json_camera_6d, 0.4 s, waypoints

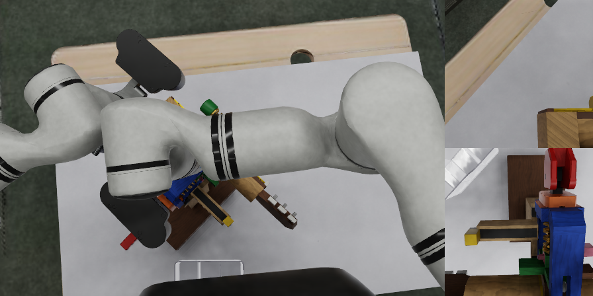R -20 6 768, 17 0 98, -73 -67 13, 26. L -109 -30 818, 14 4 99, 73 67 -13, 38. Camera 1018, 0 -19 -98
{"right": {"position": [-0.020, 0.006, 0.768], "rotation": [-0.664, 0.738, 0.119, -0.728, -0.674, 0.126], "gripper": 0.026}, "left": {"position": [-0.109, -0.030, 0.818], "rotation": [0.672, -0.738, -0.068, 0.727, 0.674, -0.132], "gripper": 0.038}}

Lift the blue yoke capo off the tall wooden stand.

{"right": {"position": [-0.020, 0.005, 0.768], "rotation": [-0.664, 0.738, 0.119, -0.728, -0.674, 0.125], "gripper": 0.000}, "left": {"position": [-0.114, -0.035, 0.785], "rotation": [0.669, -0.739, -0.078, 0.729, 0.673, -0.123], "gripper": 0.038}}
